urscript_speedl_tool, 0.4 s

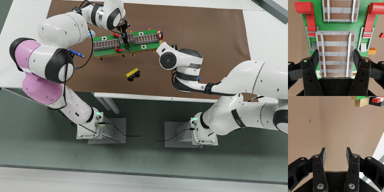R 199 851 513, 27 81 52, -3 -53 85, 45. L -112 914 693, 11 99 1, -18 1 98, 66. Camera 1042, 1 95 30, 100 -1 0

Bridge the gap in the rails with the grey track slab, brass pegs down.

speedl(in_tool([-0.026, 0.000, 0.013, 0.06, -0.04, 0.01]), a=5) # right
rq_move(124) # right
speedl(in_tool([0.002, 0.000, 0.024, -0.01, 0.00, -0.01]), a=5) # left
rq_move(181) # left
